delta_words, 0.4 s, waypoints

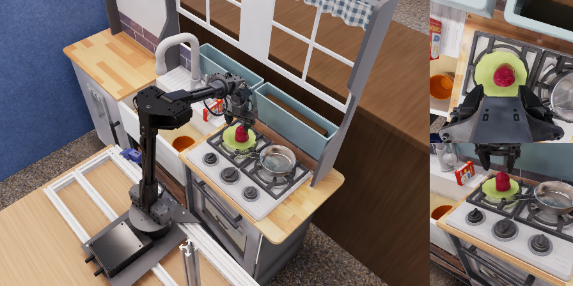R 65 731 704, 9 99 13, 85 -1 -53, 48. Camera 825, 0 76 65, 100 0 0

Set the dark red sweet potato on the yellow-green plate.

R left 33 up 46 near 21 tipaway 2 tipright 1 open 7
